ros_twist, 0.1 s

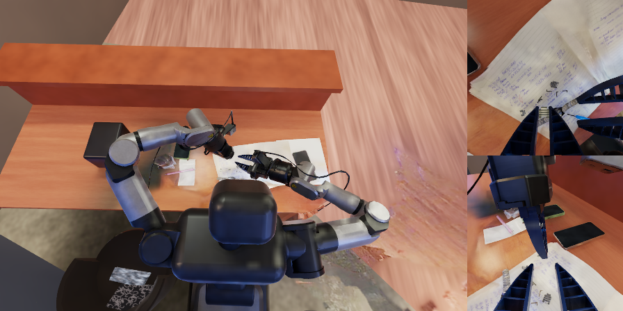R 348 -33 109, 39 85 -35, 91 -42 0, 27. L 366 16 97, -2 -35 -94, -46 -83 32, 12. Camera -33 -3 1025, 40 -1 -91, 2 -100 1

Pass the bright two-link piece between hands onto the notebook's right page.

right_twist: {linear: {x: 0.014, y: 0.022, z: -0.012}, angular: {x: 0.00, y: 0.00, z: 0.00}}
right_gripper: {position: 0.027}
left_twist: {linear: {x: 0.002, y: -0.001, z: 0.009}, angular: {x: -0.04, y: 0.08, z: 0.26}}
left_gripper: {position: 0.000}
